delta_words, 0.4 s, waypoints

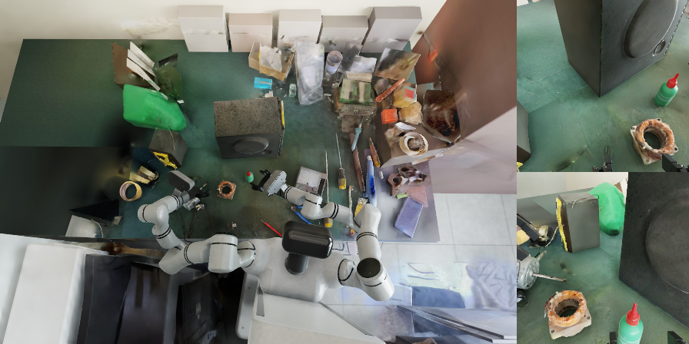R -12 1295 353, -61 64 47, 61 0 79, 64. L -250 1250 304, 33 82 47, 83 -1 -55, 64. Camera 1403, -1 96 28, 100 1 0

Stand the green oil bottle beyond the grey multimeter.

R left 39 down 61 away 28 tipaway 0
